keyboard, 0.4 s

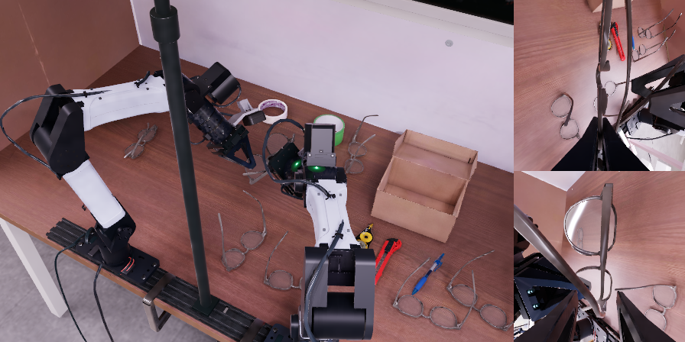R 36 782 774, -46 54 71, 59 78 -22, 36. L -17 799 798, 65 72 -24, 44 -61 -66, 4. Camera 1021, 0 72 70, 100 0 0

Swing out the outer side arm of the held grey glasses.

R> a10 f7 w8 x1 L> a1 f1 x4
